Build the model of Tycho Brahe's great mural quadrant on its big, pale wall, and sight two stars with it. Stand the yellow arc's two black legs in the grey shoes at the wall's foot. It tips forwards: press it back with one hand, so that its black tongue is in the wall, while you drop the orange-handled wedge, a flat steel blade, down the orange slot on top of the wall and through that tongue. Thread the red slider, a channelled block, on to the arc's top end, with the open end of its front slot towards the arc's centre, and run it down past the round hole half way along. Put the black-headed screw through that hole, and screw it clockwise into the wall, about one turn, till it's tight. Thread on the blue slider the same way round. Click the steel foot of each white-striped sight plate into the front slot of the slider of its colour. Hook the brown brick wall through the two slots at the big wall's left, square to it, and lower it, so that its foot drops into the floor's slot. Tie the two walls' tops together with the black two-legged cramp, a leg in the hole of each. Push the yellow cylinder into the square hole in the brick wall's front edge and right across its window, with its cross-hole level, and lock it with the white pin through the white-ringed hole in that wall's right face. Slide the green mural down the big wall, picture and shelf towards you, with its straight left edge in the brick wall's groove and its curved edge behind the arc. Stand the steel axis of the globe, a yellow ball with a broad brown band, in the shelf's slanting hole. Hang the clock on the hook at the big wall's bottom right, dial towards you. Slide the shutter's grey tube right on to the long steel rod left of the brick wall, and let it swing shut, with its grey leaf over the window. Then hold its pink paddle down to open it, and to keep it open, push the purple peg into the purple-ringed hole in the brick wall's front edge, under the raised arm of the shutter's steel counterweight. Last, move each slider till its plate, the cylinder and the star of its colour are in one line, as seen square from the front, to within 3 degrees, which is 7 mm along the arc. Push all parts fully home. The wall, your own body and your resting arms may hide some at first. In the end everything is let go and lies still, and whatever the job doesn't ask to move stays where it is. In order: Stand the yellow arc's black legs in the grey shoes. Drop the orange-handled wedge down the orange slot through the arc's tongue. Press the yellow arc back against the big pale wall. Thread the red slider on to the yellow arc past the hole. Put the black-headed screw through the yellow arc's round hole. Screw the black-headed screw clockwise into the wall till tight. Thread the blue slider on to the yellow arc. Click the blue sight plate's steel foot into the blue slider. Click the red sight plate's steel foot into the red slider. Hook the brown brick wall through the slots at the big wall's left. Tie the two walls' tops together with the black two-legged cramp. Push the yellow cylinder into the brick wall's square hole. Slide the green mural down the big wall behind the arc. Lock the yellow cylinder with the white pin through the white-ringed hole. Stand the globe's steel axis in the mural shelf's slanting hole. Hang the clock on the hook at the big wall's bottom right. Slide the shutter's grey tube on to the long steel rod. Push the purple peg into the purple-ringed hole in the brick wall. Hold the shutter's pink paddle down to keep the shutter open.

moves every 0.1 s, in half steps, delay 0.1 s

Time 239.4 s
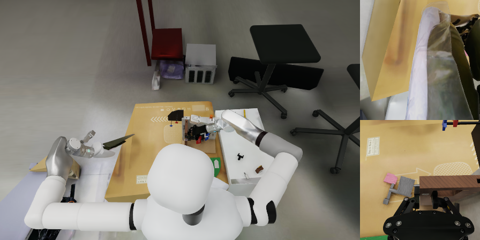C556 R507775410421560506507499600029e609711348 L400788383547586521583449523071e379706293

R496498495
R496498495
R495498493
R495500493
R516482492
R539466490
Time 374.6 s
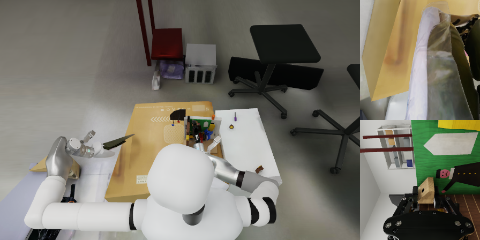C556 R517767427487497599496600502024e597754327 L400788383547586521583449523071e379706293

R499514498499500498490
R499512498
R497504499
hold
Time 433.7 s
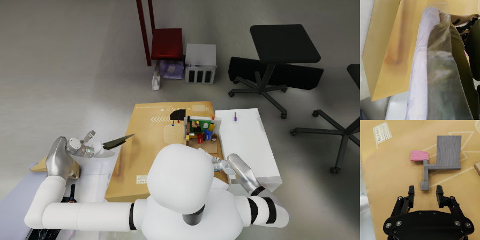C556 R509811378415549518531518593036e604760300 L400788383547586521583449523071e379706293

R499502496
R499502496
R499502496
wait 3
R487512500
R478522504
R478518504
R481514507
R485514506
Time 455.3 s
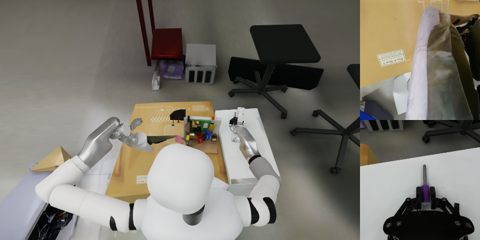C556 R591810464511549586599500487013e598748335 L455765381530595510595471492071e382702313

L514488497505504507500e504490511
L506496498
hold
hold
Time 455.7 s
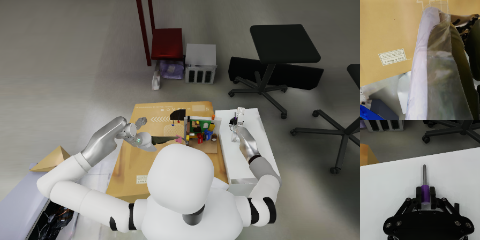C556 R591810464511549586599500487013e598748335 L457763380527595511596474490071e383700316

hold
L498510501
L495520504
L494528502
L493530503
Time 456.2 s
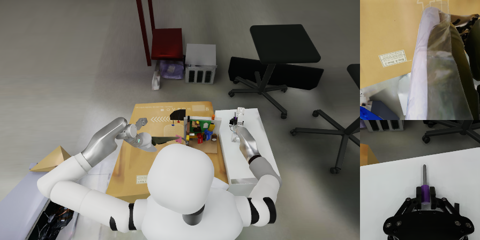C556 R591810464511549586599500487013e598748335 L457766381527595512596474489071e383700316

L493528503
L493528503
L492528501
L490528502
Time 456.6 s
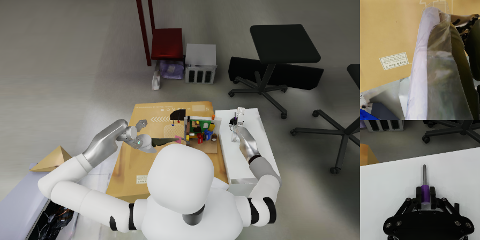C556 R591810464511549586599500487013e598748335 L456771381527595512596474489071e383701316

L492518501
L491518499
L492518501
L491520499
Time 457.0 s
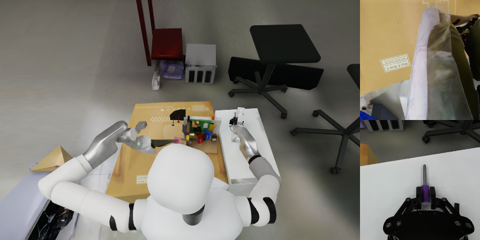C556 R591810464511549586599500487013e598748335 L455775381528595512596474489071e383702315

L496518500
L497518499e501494502
L497516499e501494502
L498510501
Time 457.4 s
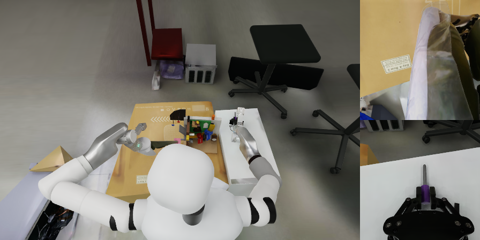C556 R591811464511549586599500487013e598748335 L454778381527596511596474490071e383702315

L501508504
L503510501
L504512499
L504512499
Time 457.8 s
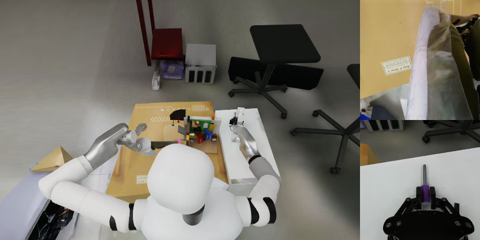C556 R591811464511549586599500487013e598748335 L454779382527595512596474489071e383702316

L502510499
L501508497
L501508497
L501508497
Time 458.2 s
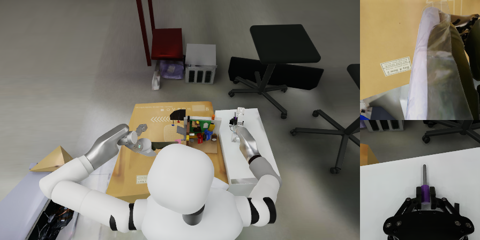C556 R591811464511549586599500487013e598748335 L455781382527595512596474490071e384703316

L502508499
L504508499
L504510499
L502510499
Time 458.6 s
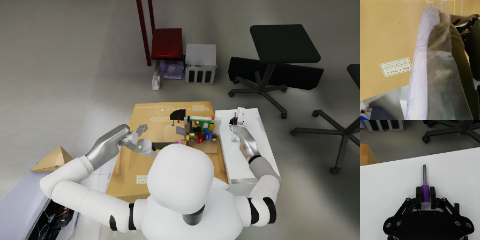C556 R591811464511549586599500487013e598748335 L455782382527595512596474489071e384703316

L501510497
L501508497
L502508499
L502506499
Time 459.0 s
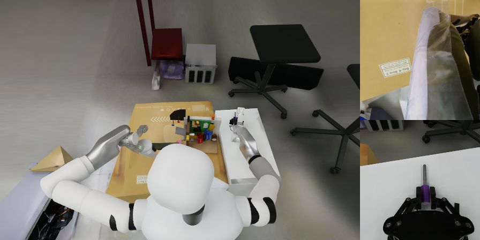C556 R591811464511549586599500487013e598748334 L455783382527595512596474490071e384703317

L502504499
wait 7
R501478485500500511490
R501456470500500522490
R507450455507500523490
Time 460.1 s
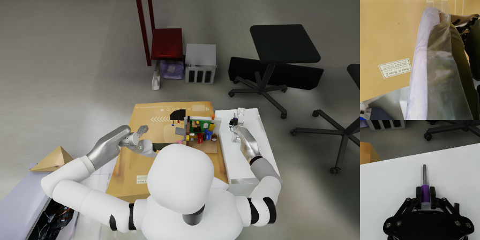C556 R590809460507553585599508487013e602748330 L456783382527595512596474490071e384703317

R504450447515500522490
R501468451513500519490
R501470451513500519490
R497464446516500520490
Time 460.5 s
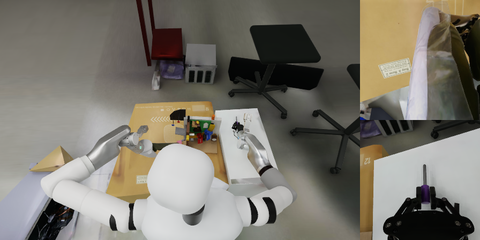C556 R590804448500546589596524488013e612748317 L456783382527595512596474490071e384703317

R500474455512500515490
R489476455511500517490e516504445
R477468449513500523490e514506439
R482478462508500516490
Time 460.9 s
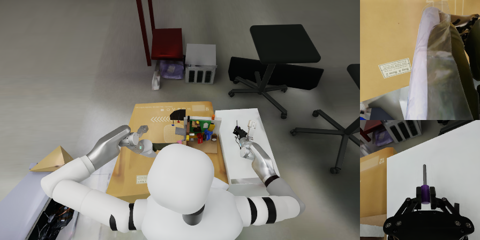C556 R587801436494540591592538489013e616748306 L456783382527595512596474489071e384703317

R478480465508500516490
R466472459511500524490
R466482459508500521490
R463482465505500519490
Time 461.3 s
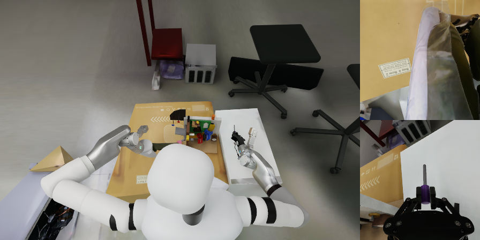C556 R582801427489537592586550490013e617749297 L456783382527595512596474489071e384703317

R454480462505500524490
R449482459505500524490
R447484462505500524490
R441484462503500526490
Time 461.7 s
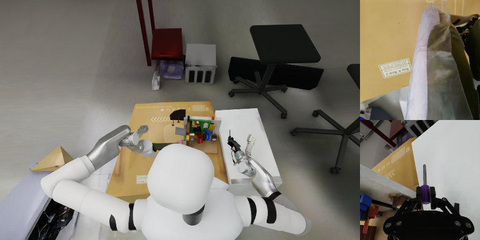C556 R572800418483534593577564491013e617750290 L456783382527595512596474489071e384703317

R447484466503502525490e481518467
R445484467505502524490e477518466
R442484466503500526490
R448486468503500525490
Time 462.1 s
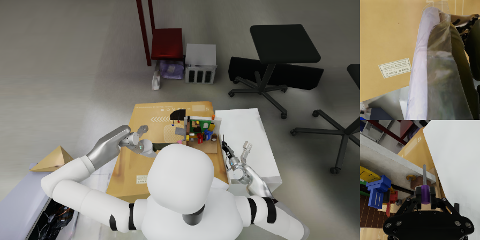C556 R561800409477530593564576491013e613752283 L456783382527595512596474489071e384703317

R450486470504500522490
R444488465503500525490
R447488466502502523490
R447488466503502525490
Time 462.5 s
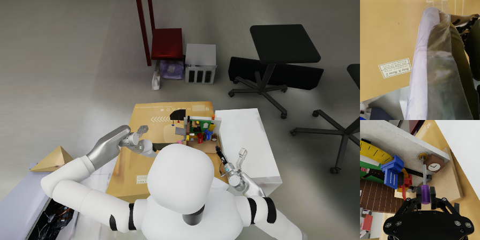C556 R551800401473527593552585491013e610754278 L456783381527595512596474489071e384703317

R442486464503500526490
R449490468502500523490
R448488468502500523490
R444486465501502525490e465514470
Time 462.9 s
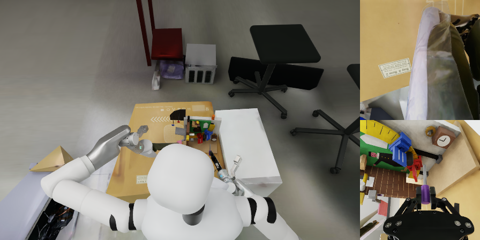C556 R540799393469521592537592491013e605756273 L456783381527595512596474489071e384703317

R441488462502502527490e460514468
R440484465504500528490
R441484469503500526490
R445484474503502525490
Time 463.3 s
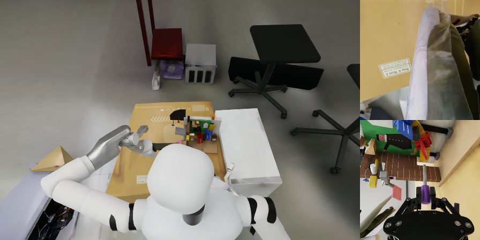C556 R528798385464515592519598492013e599758267 L456783381527595512596474489071e384703317

R446476482504502522490
R446470488506502521490
R457456510509502518490
R467448527509502514490
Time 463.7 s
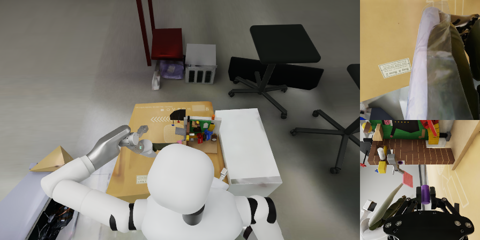C556 R517795381463508593504600493013e593761266 L456783381527595512596474489071e384703317

R472436545514502508490
R468432552513502506490e462524523
R475448541510504505490e466520517
R489468528508504504490
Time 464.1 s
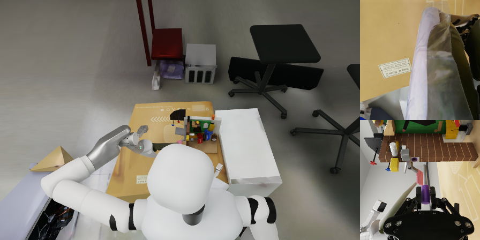C556 R511786387464501593500600499013e588764268 L456783381527595512596474489071e384703317

R492484518
R491484516
R489484515
R491484516
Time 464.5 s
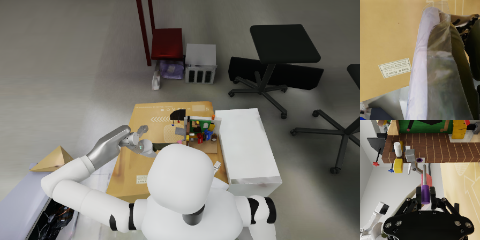C556 R509785389464501593500600499013e585765269 L456783381527595512596474489071e384703317

R493484515
R498484511
R500486511
R502486510
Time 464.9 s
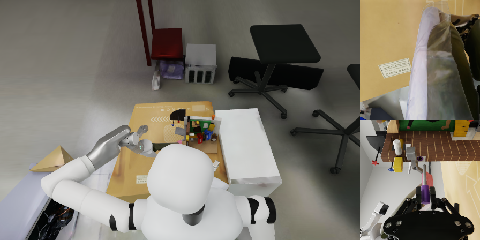C556 R508785390464501593500600499013e584766270 L456783381527595512596474489071e384703317

R502486510
R502484510
R502484510
R502484510
R502484510
R502484510
R502488506
R501494504
hold
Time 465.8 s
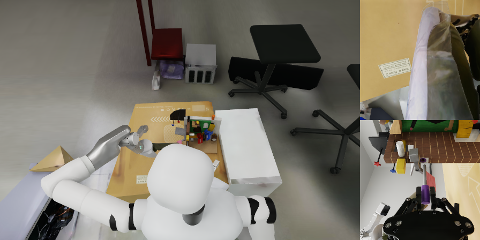C556 R508784391464500593500600500013e584766271 L456783381527595512596474489071e384703317

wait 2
R502496506
R502496510501498502490
R502498512
R505498513
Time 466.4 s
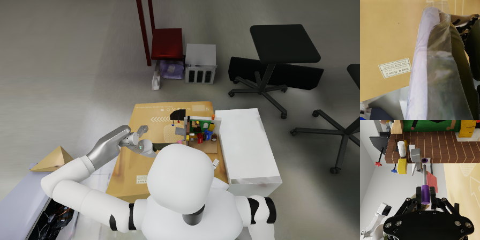C556 R508783392463499593499600501013e584767272 L456783381527595512596474489071e384703317

R505500509
R504500505
R503502501
R503502501
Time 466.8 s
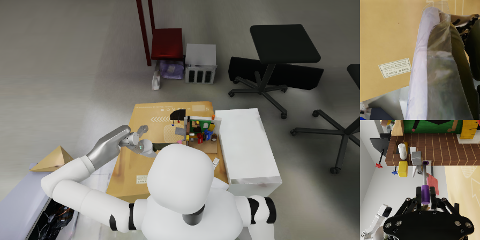C556 R508783393463499593499600501013e584767273 L456783381527595512596474489071e384703317

R503502501
R503502501
R503502501
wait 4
R503500501499496498490
R503500503499494498490
R503498507
R502498510
R500500513
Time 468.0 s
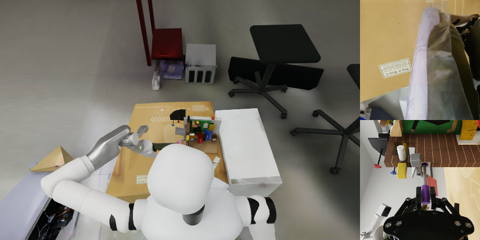C556 R509783394461500592500600500013e585767274 L456783381527595512596474489071e384703317

R500500513
R500500506
hold
hold
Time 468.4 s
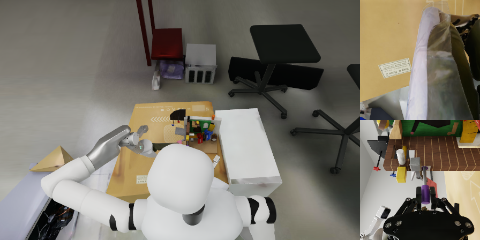C556 R509783395461500592500600501013e585767275 L456783381527595512596474489071e384703317

hold
R498500505
R497500510
R498498511
R498498511
R498500507
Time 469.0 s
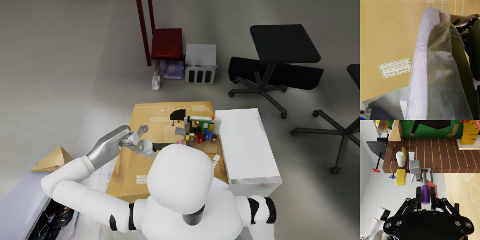C556 R509783398461500592500600500013e585768276 L456783381527595512596474489071e384703317

hold
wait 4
R499500503
R500498506
R501498508
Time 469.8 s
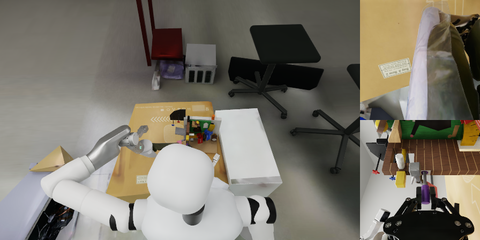C556 R509783398461500592500600500013e584768277 L456783381527595512596474489071e384703317

R500498511
R500498511
R502498512
R501498508
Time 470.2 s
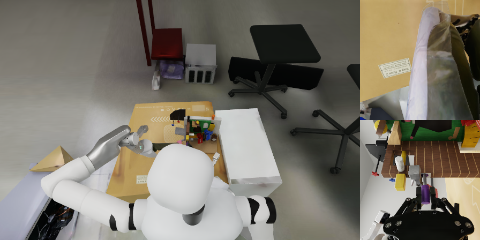C556 R509783400461500592500600500013e584768278 L456783381527595512596474489071e384703317

R501498504
R501500504
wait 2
R501498502501502502515
R501498502501502502515
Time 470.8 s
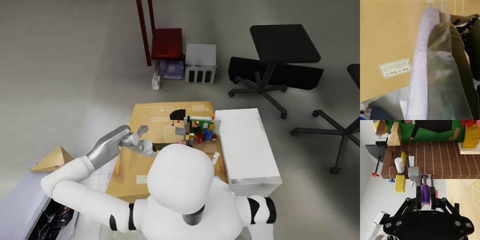C556 R509783401461499592499600500014e584768278 L456783381527595512596474489071e384703317

R503498501500502500512
hold
hold
hold
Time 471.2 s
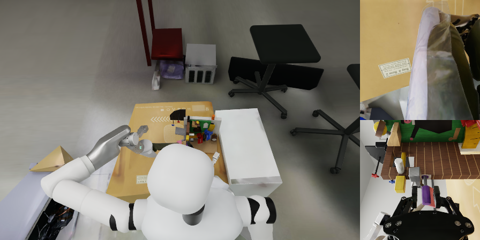C556 R509783401462499592499600500026e584768277 L456783381527595512596474489071e384703317

hold
R512500474
R523502449499498498500
R540508447499498498509
R553506459499498498509
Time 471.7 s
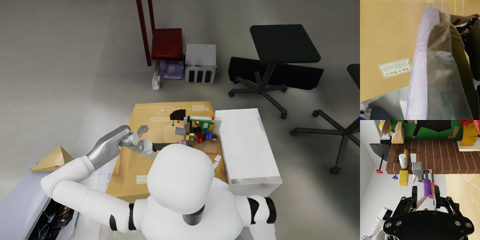C556 R513782394461499592499600501029e588765273 L456783381527595512596474489071e384703317

R564506476499500498524
R565504486499500498519
R557504492499500498512
R532504494
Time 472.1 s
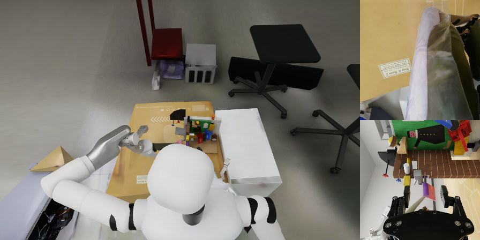C556 R525783391461499592500600501052e596761269 L456783381527595512596474489071e384703317

R524504495500500500518
R526502497500500500518
R531504497497500499512
R524502495
